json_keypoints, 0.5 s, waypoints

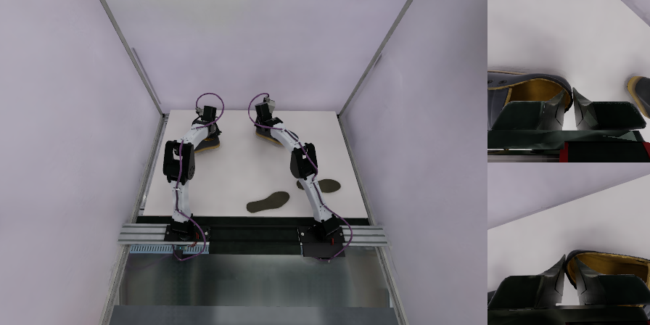R 618 -40 81, 82 2 -58, -15 -96 -25, 16. L 529 214 78, 63 3 -78, 34 -91 24, 13. Camera -156 48 946, 50 0 -87, 1 -100 0
{"right": {"points": [520.6, -42.6, 149.9, 621.1, -22.6, 85.1, 615.9, -56.6, 76.2]}, "left": {"points": [453.1, 210.3, 171.5, 534.2, 198.4, 82.4, 523.0, 228.8, 74.4]}}

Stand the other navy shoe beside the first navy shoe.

{"right": {"points": [487.9, -79.2, 216.3, 588.0, -45.3, 158.6, 589.1, -64.3, 152.7]}, "left": {"points": [421.9, 215.1, 228.4, 504.4, 184.0, 146.5, 503.1, 202.9, 140.3]}}
